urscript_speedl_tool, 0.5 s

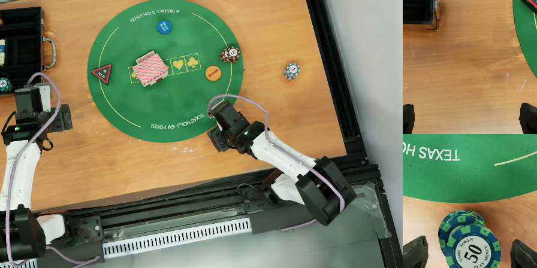R 69 1372 366, -23 92 33, 82 0 57, 63. L -415 1290 389, -6 88 47, 99 0 12, 81. Camera 1417, 0 97 25, 100 0 0

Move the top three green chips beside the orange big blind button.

speedl(in_tool([-0.001, 0.006, -0.002, 0.00, 0.00, 0.00]), a=5) # right
rq_move(79) # right
speedl(in_tool([0.000, 0.000, 0.000, 0.00, 0.00, 0.00]), a=5) # left
rq_move(22) # left
